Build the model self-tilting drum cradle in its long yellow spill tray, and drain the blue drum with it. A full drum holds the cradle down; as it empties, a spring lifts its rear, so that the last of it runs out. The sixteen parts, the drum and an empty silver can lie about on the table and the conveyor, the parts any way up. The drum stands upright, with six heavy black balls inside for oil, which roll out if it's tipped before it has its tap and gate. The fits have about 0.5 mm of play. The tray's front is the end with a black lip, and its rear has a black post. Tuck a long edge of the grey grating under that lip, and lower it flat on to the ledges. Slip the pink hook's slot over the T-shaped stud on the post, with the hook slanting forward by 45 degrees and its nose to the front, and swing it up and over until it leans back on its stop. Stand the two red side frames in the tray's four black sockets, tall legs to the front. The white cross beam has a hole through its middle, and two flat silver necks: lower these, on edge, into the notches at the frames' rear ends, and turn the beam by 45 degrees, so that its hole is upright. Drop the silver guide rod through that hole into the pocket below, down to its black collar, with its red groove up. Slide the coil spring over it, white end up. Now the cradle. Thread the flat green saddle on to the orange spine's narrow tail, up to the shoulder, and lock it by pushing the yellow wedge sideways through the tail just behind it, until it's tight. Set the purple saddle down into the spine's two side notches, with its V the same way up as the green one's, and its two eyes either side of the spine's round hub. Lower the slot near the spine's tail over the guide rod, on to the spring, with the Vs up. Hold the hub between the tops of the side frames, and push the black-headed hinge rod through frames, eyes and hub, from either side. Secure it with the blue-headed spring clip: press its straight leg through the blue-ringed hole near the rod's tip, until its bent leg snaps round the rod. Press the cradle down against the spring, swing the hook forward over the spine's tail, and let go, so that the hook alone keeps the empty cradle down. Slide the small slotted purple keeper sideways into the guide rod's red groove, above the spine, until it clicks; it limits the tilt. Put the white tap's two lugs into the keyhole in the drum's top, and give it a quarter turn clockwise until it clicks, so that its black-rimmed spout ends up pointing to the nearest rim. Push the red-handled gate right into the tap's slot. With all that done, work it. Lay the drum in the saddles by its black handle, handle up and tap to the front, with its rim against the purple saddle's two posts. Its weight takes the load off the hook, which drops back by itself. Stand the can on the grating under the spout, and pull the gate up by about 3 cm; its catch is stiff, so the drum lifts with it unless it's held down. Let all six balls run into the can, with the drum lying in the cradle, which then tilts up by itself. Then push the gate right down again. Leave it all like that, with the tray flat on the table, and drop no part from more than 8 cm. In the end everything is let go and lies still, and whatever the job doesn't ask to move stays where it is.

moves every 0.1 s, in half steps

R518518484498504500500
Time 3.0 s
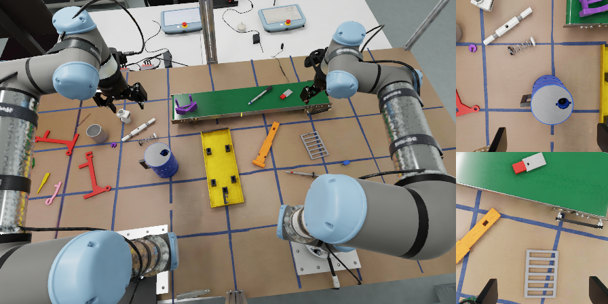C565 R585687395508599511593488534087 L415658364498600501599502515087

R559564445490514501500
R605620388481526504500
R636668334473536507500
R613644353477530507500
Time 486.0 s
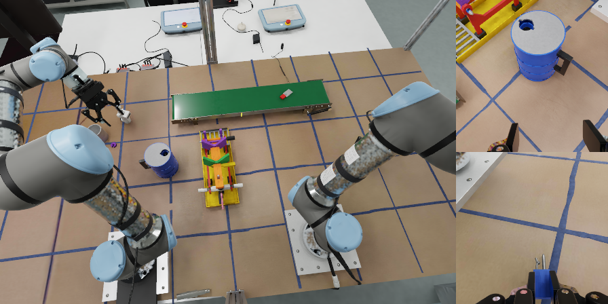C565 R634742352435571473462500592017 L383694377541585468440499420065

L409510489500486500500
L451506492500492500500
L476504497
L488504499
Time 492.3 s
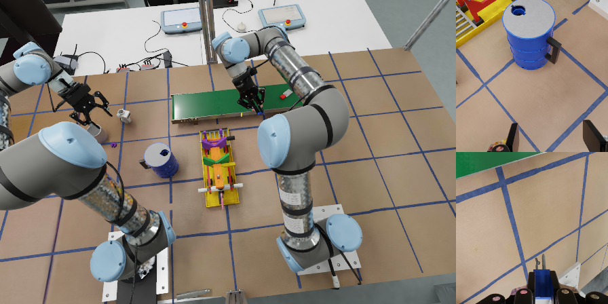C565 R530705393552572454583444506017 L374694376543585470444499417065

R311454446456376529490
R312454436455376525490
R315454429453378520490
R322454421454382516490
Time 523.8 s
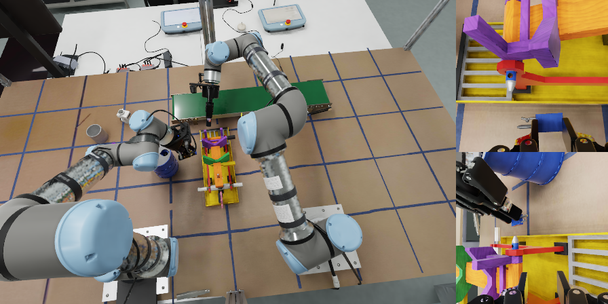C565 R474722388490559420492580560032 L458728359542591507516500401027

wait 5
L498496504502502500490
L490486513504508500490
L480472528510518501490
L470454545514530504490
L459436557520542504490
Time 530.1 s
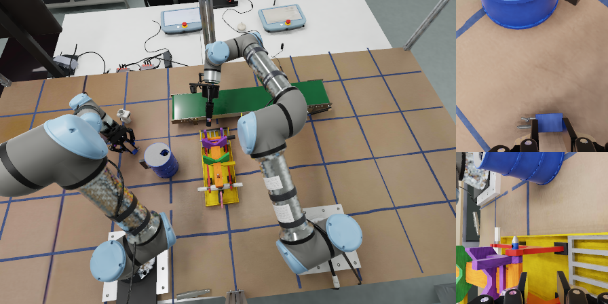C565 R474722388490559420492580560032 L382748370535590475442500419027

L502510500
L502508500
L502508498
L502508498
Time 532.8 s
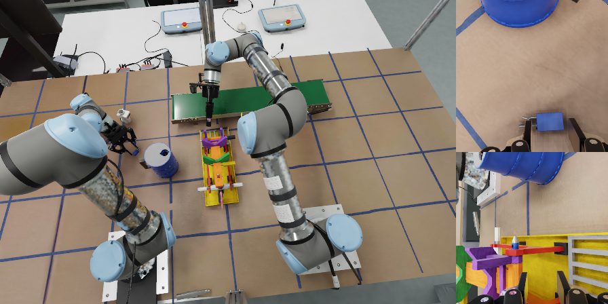C565 R474722388490559420492580560032 L382748370535590475442500419039

L480454514
L480456514
L485466510
L489476507
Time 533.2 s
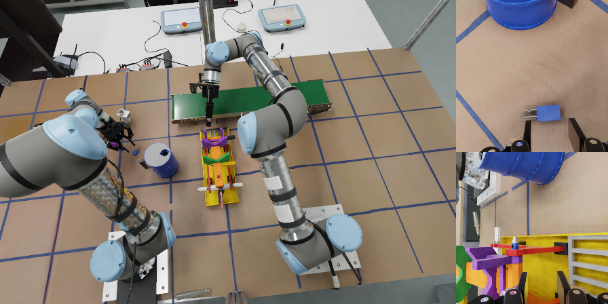C565 R474722388490559420492580560032 L380744371535590475442500419039

L491486505
L494492503
L496494501
hold
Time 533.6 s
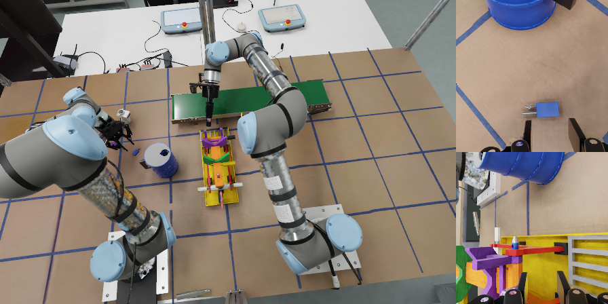C565 R474722388490559420492580560032 L379742372535590475442500419039

hold
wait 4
L500504498504504499500
L500504498509510495500
L500504498515516494500
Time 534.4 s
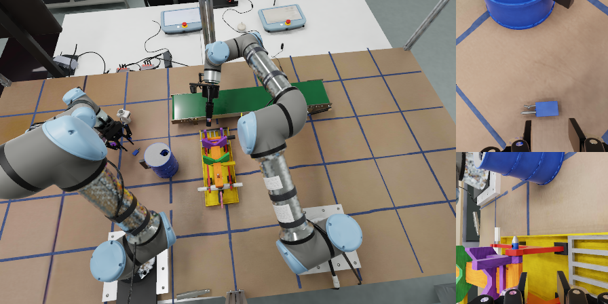C565 R474722388490559420492580560032 L379742372535591476441501419039

L498502498523524493500
L498502498529530492500
L499500496535536490500
L497500496542542489500
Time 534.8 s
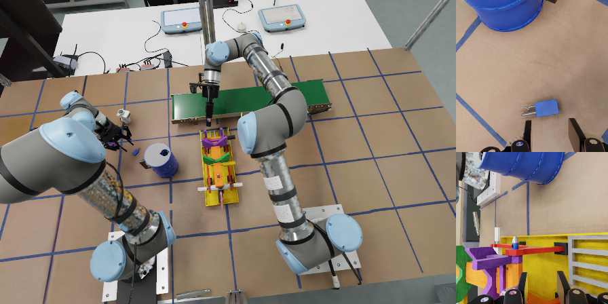C565 R474722388490559420492580560032 L378743372536592482432513428039

L497498494548548490500
L497498494551554492500
L497496494557558495500
L499494492559562499500
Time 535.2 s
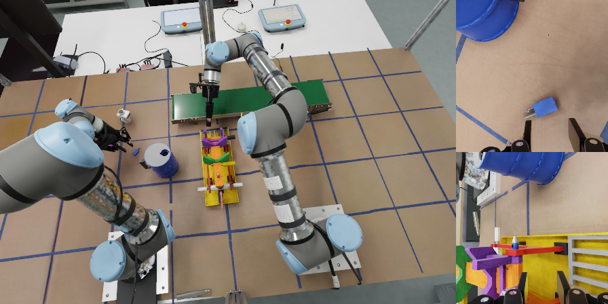C565 R474722388490559420492580560032 L378742371536593494419528449039

L499492492562566502500
L501490490564568506500
L501488490564570508500
L501486488563570512500
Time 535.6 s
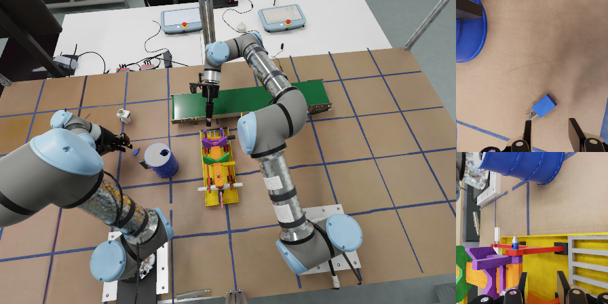C565 R474722388490559420492580560032 L378741370535593508409536482039

L504484486563568516500
L504482486562568520500
L506482487560564522500
L506480487557562525500
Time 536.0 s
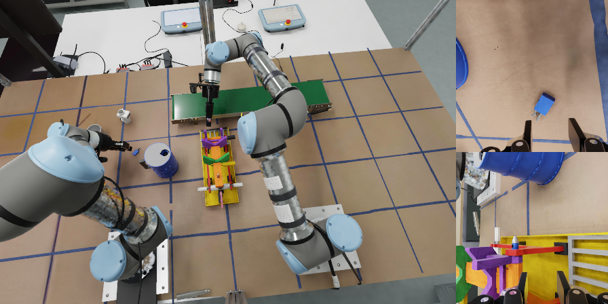C565 R474722388490559420492580560032 L378739368533592523406530517039

L508480487553558525500
L508480487547554526500
L508482487543548526500
L507484489537542525500
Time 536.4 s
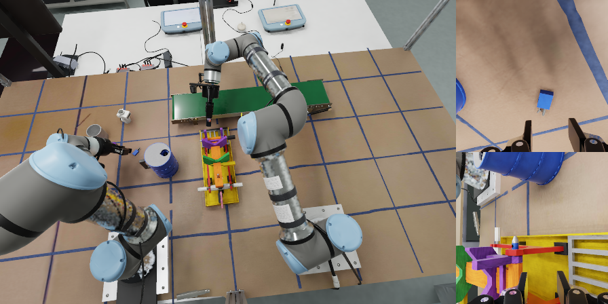C565 R474722388490559420492580560032 L379737366530589534411513543039

L507486489532536522500
L507488491524530517500
L505492495519522512500
L504494497511514507500
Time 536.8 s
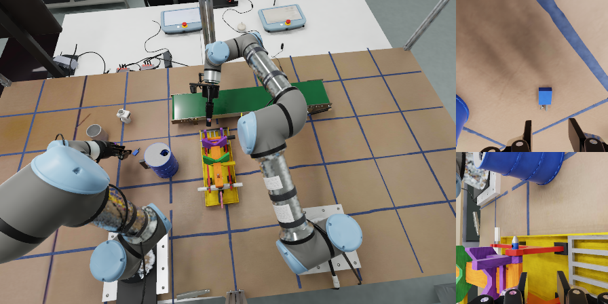C565 R474722388490559420492580560032 L380736365528587540417501555039

L502496498507508505500
hold
hold
hold
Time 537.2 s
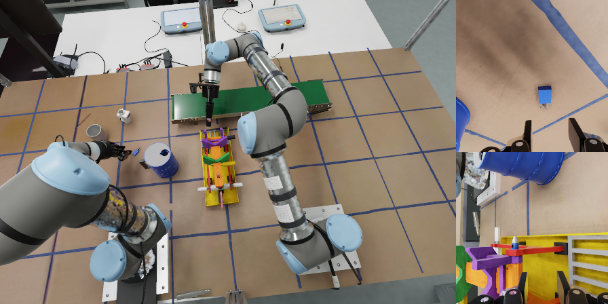C565 R474722388490559420492580560032 L380735365527587542418498557039

hold
hold
hold
L502512502498500498506
L503524504498498500506
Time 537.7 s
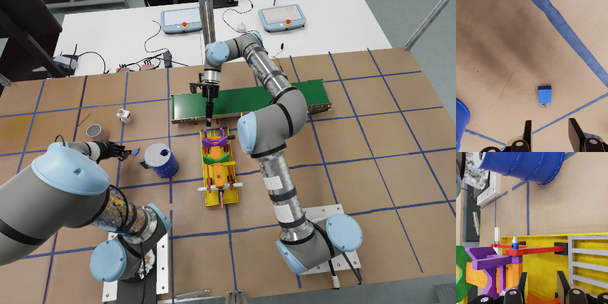C565 R474722388490559420492580560032 L380735365527587542418498558039

L505532507498498500506
L505536509500498500506
L505538507
L505536507
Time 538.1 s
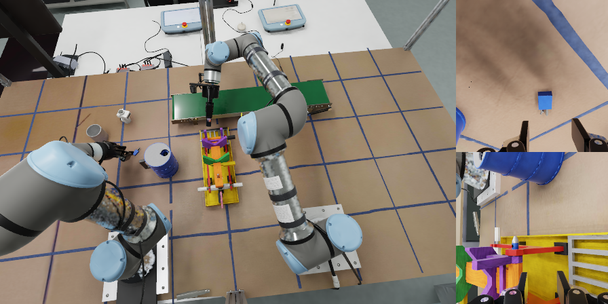C565 R474722388490559420492580560032 L380739366527587542418498557045

L505534507
L505530505
L505528505
L505524505
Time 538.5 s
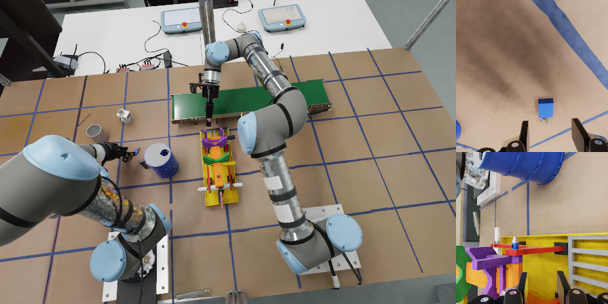C565 R474722388490559420492580560032 L381743367527587542418498557045

L505522505
L505520505
L505518505
L505516505
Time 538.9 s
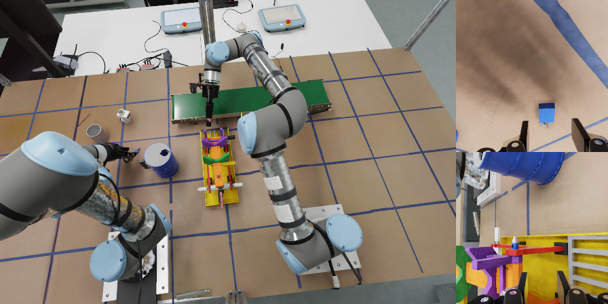C565 R474722388490559420492580560032 L381745368527586542418498557045

L505514505
L506514503
L504512502
L504512502
